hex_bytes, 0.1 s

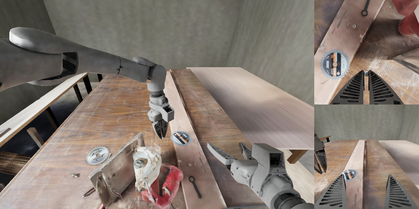R 271 414 337, -3 36 93, 100 3 2, 119. L 24 501 474, 10 99 -7, -84 5 -54, 12. Base. Camera 603, 0 54 84, 100 0 0

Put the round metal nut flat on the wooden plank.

8008008008008008000208CE76A8477C77F8899EDD800800800
